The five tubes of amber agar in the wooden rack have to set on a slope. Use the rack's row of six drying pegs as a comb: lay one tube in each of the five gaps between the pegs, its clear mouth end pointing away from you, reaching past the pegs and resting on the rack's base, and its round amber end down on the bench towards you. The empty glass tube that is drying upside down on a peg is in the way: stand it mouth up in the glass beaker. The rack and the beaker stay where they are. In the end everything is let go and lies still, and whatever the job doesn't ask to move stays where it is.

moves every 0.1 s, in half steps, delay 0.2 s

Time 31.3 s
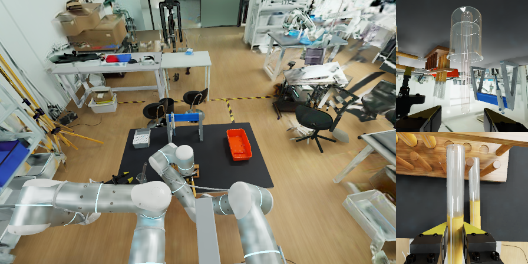C548 R481800398499600507599500512018e506783345 L386775400576514563436500577044e363657301

R502550508
R501548510
R499536510
R498526508
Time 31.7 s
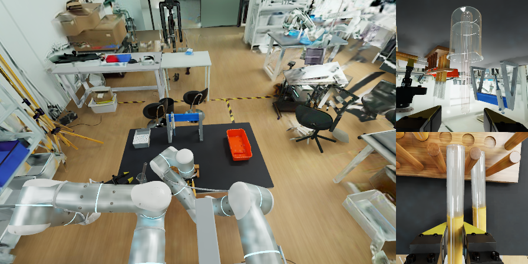C548 R481809400499600507599500512018e510785344 L386775400576514563436500577044e363657301

R498514506500500500514
R500506502500500500505
hold
hold
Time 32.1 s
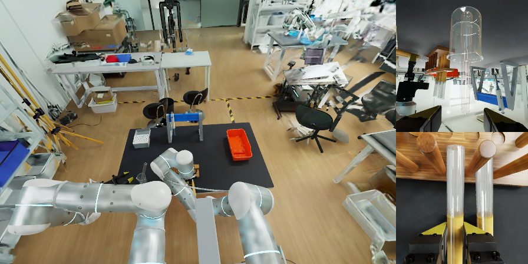C548 R481812401500600507599499512022e511785344 L386775400576514563436500577044e363657301

hold
hold
R498488502
R496476504
R496450506506498504500
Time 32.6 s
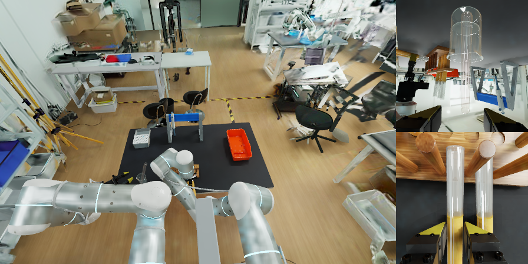C548 R481812401500600506599499512023e510785344 L386775400576514563436500577044e363657301

R497432510510494507500
R501436510519480511505
R505448512527470514505
R505460512533462516508
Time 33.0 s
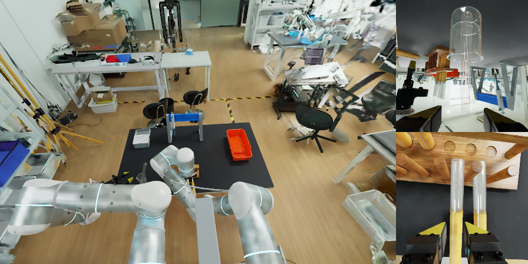C548 R481804402497599510599502516024e510784345 L386775400576514563436500577044e363657301

R499464514537458520506
R499466514537458522508
R499466510537458522505
R501470510539462522507
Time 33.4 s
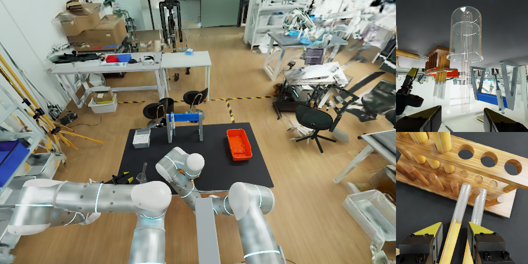C548 R481797405480594528590506543033e520789346 L386775400576514563436500577044e363657301

R504474508541462524505
R506484504541468526506e640528468
R508492502541474528500
R506506494538482530500
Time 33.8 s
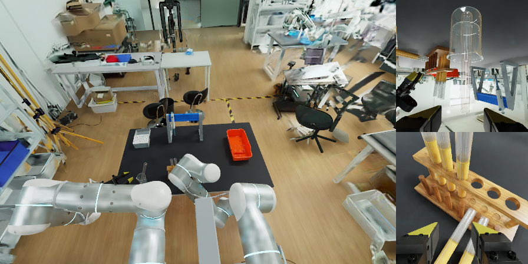C548 R480792409456578544574504567041e540794342 L386775400576514563436500577044e363657301

R507516490534490534500
R508528492532502536500
R510538497528512538500
R508540496526512535500
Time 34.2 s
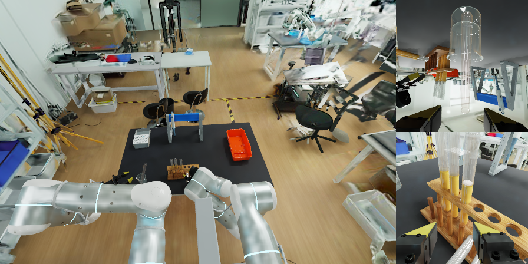C548 R478790412434547558566499576044e568795323 L386775400576514563436500577044e363657301

R512542505526514533500e524438321
R509516515525512527500
R501504514523508521500
R501492512513504513500
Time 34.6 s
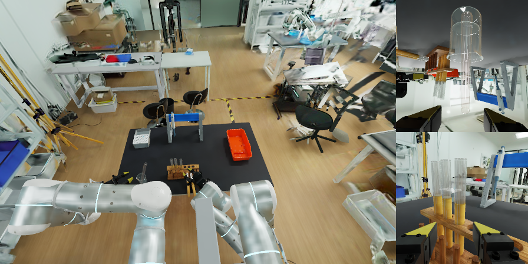C548 R477790416430507571571500570044e579786288 L386775400576514563436500577044e363657301

R506514502
R502506500
hold
hold
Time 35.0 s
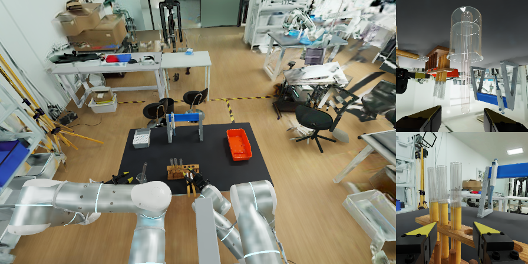C548 R477789417431499572572500569044e578783282 L386775400576514563436500577044e363657301

R491500510
R483496519502500500500
R466490540504498500495
R453492554504498500495
R459494546502500500495
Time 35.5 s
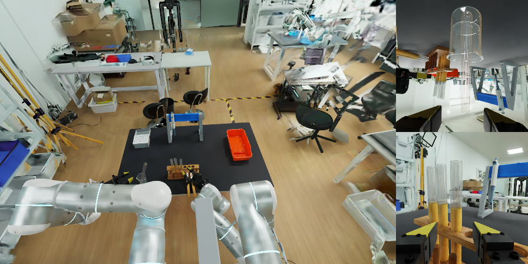C548 R474789419431499572572500569043e576785284 L386775400576514563436500577044e363657301

R474502531
R489506515500500498486
R496506508500500498487
R498504504498500500469
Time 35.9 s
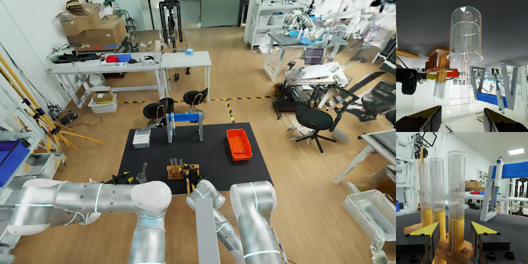C548 R468788426431498572572500569035e569790292 L386775400576514563436500577044e363657301

R498502504500500500475
R498498504500500500483
R498500502500500500483
R500500502500500500483
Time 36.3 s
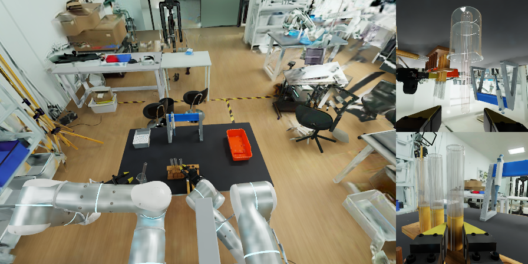C548 R467789427431499572572500569018e569790294 L386775400576514563436500577044e363657301

hold
hold
hold
R500490500
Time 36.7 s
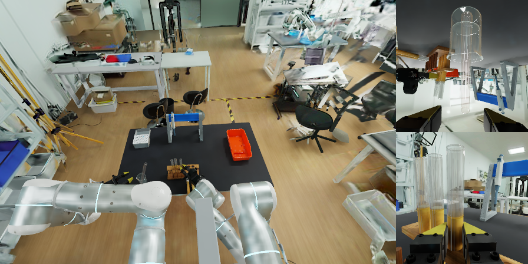C548 R467789427431499572572500569018e569790294 L386775400576514563436500577044e363657301

R498482500
R498456500502500502490
R494434498
R494410498506498502490
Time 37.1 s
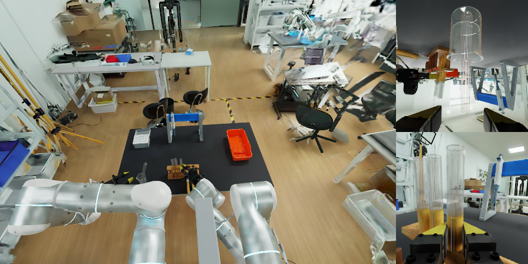C548 R468788428431500572572500569018e568791295 L386775400576514563436500577044e363657301

R492396498506498504490
R494400498
R494412496
R498442494502500500490
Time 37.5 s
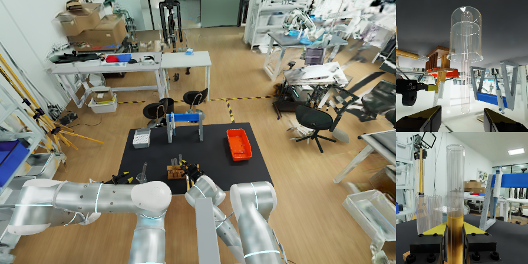C548 R468774428431499572572500569018e566793300 L386775400576514563436500577044e363657301

R500462494500500498490
R498480494e499504518
R498486498
R496496496
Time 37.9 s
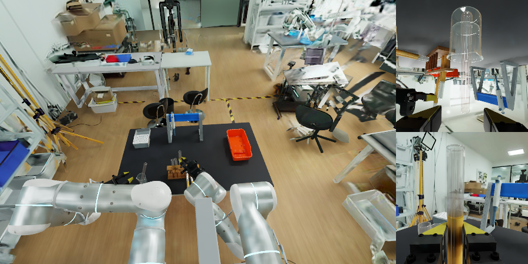C548 R468765427431499572572500569018e564794305 L386775400576514563436500577044e363657301

R496498496
R498496496
R498496498
hold
hold
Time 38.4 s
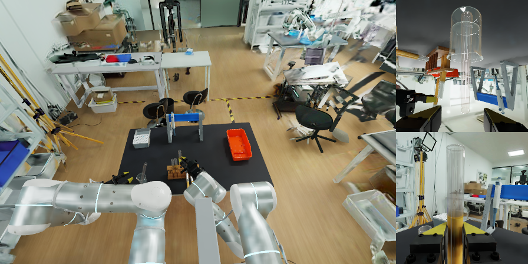C548 R468764427431499572572500569018e564794306 L386775400576514563436500577044e363657301

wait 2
R496496494496502500490
R495492488492504498490
R485484477480508493490
R482480469473512488490
R478476463469514484490
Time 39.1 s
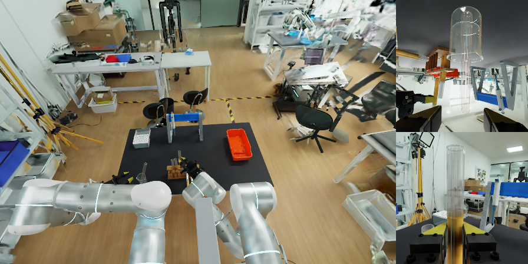C548 R468766424434509575575502566018e554794308 L386775400576514563436500577044e363657301

R488494459461518478490
R492506462457520474490
R496516462455520472490
R500526464453520471490e371448551
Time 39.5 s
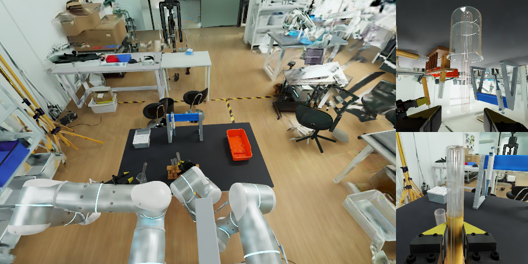C548 R468766416446536576583506556018e529793315 L386775400576514563436500577044e363657301

R504532466451520473490e391446546
R506536472451522473490
R507542474449524475490
R505550478447522479490
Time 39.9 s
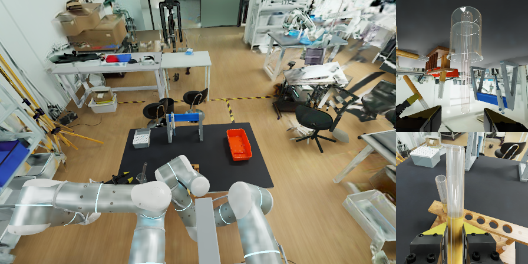C548 R470771407467569564591505541018e503783324 L386775400576514563436500577044e363657301

R507552482445524481490
R509554484445526483490
R509556486445524483490
R509562484449522485490
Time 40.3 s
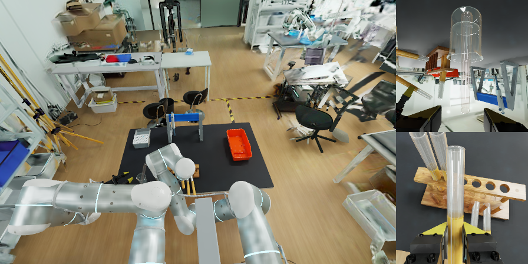C548 R471781401489593535598504520018e488772331 L386775400576514563436500577044e363657301

R507566484453520487490
R505560486470512492490
R503552490484504497490
R500530494494500500490
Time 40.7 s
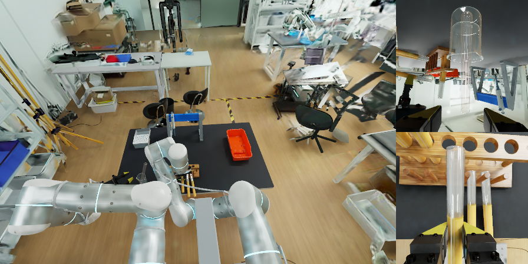C548 R473790399499600510600500507018e484767335 L386775400576514563436500577044e363657301

R498514494
R498504496
R498504496
R498504498
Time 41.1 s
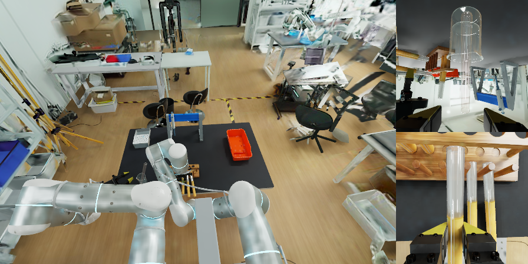C548 R473795398500600505600500506018e484768335 L386775400576514563436500577044e363657301

R498502498
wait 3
R496504498500502500490
R496506498502504500490
R498522500502504498490
R502536500
R504548502500502498490
R504552504
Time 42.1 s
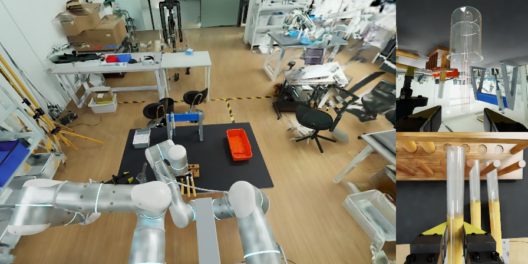C548 R472799398500600507600500504018e485769334 L386775400576514563436500577044e363657301

R504550508
R503548512
R499536512
R499526510
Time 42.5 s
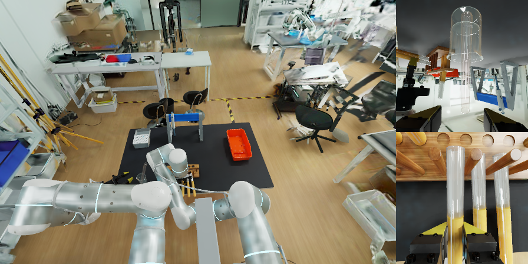C548 R472808400500600507600500503018e488771333 L386775400576514563436500577044e363657301

R500512508500502500514
R502506506502502500505
R502502504
hold
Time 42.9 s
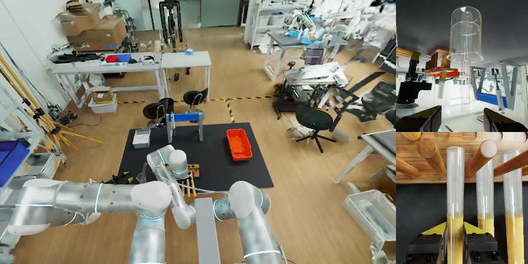C548 R472812401500600506600500503023e489772333 L386775400576514563436500577044e363657301

hold
hold
R500486502
R498472504
R496446506506498502500
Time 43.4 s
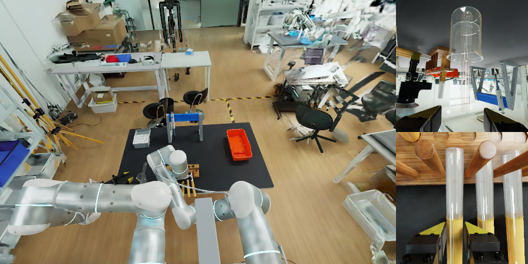C548 R472813401500600507600500502023e489772333 L386775400576514563436500577044e363657301

R497430510510496505500
R499434512526488507507
R503444514540480508507
R501454510550474509511
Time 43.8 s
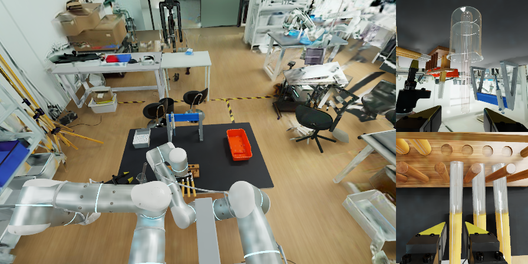C548 R472803402498599512600501505024e488771333 L386775400576514563436500577044e363657301

R497456512551472511507
R497460512551472513509
R499464514553472515506
R501474510551472517506e617562450
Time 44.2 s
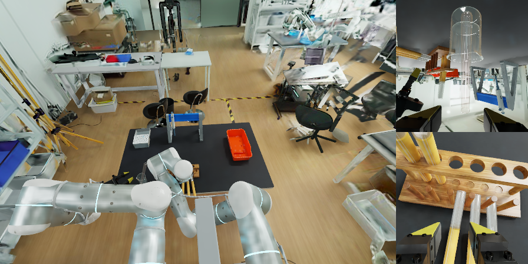C548 R472795407488590542597502523036e498779325 L386775400576514563436500577044e363657301

R502482506549470519500e637560449
R504492506547470521500
R506500504545472522500
R508512502541474524500
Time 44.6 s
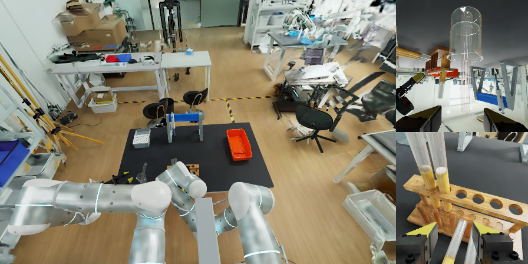C548 R472790413464562569589501545043e525791313 L386775400576514563436500577044e363657301

R508524500539474524500
R506526504537476524500
R508528506535478524500
R499506510529484522500
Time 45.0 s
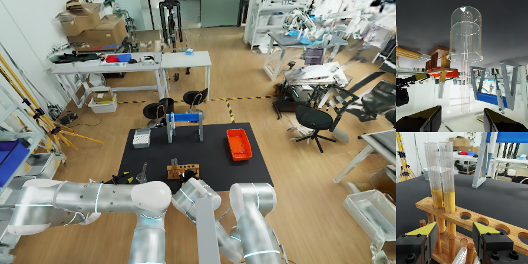C548 R470790416443533575580501560043e554793300 L386775400576514563436500577044e363657301

R493494512523488519500
R490488507513492513500
R506510504
R502506502
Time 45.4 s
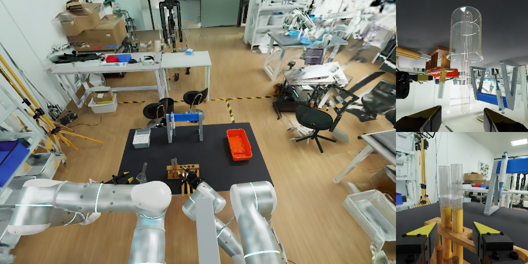C548 R468787418430506572572500570043e570788288 L386775400576514563436500577044e363657301

hold
hold
hold
hold
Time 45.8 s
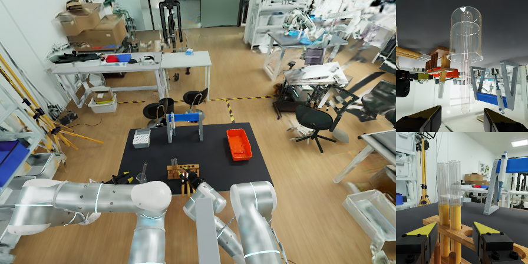C548 R468788418430505571571500570043e571788288 L386775400576514563436500577044e363657301

hold
R491498510
R483496519502502500500
R468496538502502500495
R457500552502500500495
R465502546502500498495
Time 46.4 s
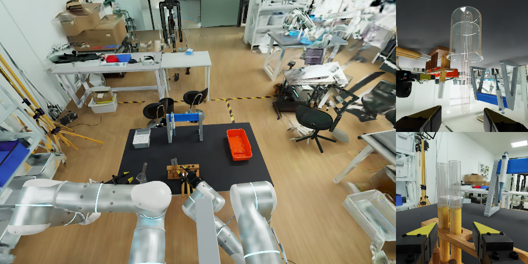C548 R465788421430505572572500570042e569789291 L386775400576514563436500577044e363657301

R478506531
R489508513498500498487
R496508506498500500488
R498504504500500500469
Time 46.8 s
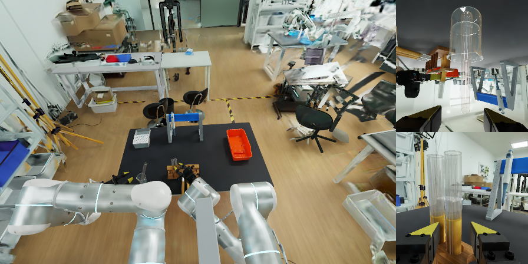C548 R459788428431505572572499570035e562793298 L386775400576514563436500577044e363657301

R498504502500500500474
R498504500500500500484
R500504500500500500483
R500504498498500498483
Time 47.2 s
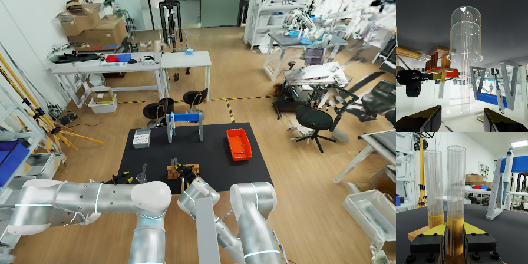C548 R459789429431505572572500570018e562793300 L386775400576514563436500577044e363657301

hold
hold
hold
hold
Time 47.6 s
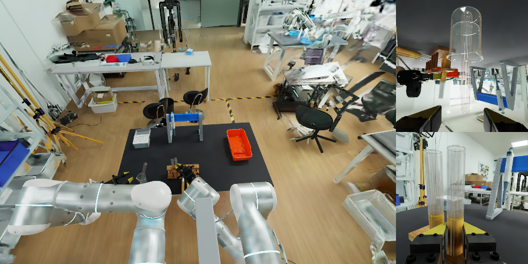C548 R459789429431505572572500569018e562793300 L386775400576514563436500577044e363657301

R500494498
R500484500500500500490
R498458500504500502490
R496434502
R494406502506498502490
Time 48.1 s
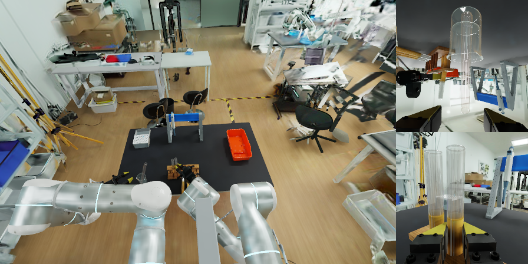C548 R459787428431506572572500569018e562794303 L386775400576514563436500577044e363657301

R492388502508498504490
R494394500506498504490
R494410498
R496434498502498502490
